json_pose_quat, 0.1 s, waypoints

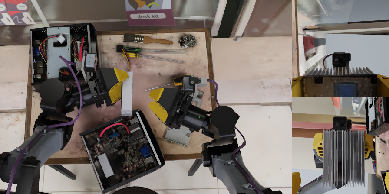R 288 -29 194, 37 93 -1, -2 -1 -100, 92. L 335 50 189, 41 -91 -3, 5 0 100, 70. Camera 54 -22 1052, 27 1 -96, 6 -100 0
{"right": {"position": [0.288, -0.029, 0.194], "rotation": [0.691, -0.698, 0.140, -0.128], "gripper": 0.092}, "left": {"position": [0.335, 0.050, 0.189], "rotation": [0.685, 0.697, 0.167, 0.131], "gripper": 0.070}}

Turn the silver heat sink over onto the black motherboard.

{"right": {"position": [0.288, -0.029, 0.193], "rotation": [0.691, -0.697, 0.138, -0.129], "gripper": 0.093}, "left": {"position": [0.329, 0.047, 0.204], "rotation": [0.696, 0.693, 0.128, 0.141], "gripper": 0.029}}
